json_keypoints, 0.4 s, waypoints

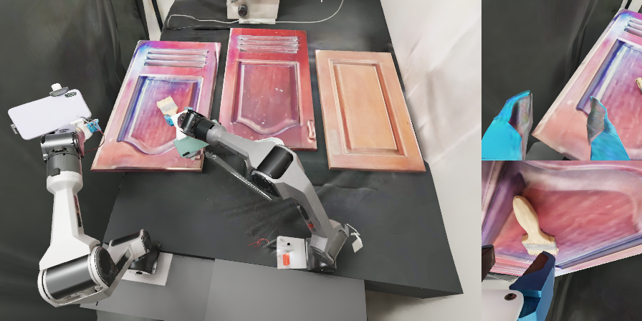R 467 195 95, 61 38 -70, -52 85 1, 56. L 338 444 208, 68 36 -64, 47 -88 1, 58. Camera -160 -35 883, 48 0 -88, -1 -100 -1
{"right": {"points": [394.0, 150.0, 179.3, 487.0, 162.7, 95.3, 447.2, 227.7, 95.7]}, "left": {"points": [256.5, 400.6, 284.3, 356.8, 409.7, 208.4, 320.1, 478.1, 207.8]}}

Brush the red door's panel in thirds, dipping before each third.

{"right": {"points": [395.5, 154.7, 168.6, 489.1, 168.5, 85.8, 449.1, 232.5, 85.6]}, "left": {"points": [256.5, 400.6, 284.3, 356.9, 409.6, 208.4, 320.0, 478.4, 207.8]}}
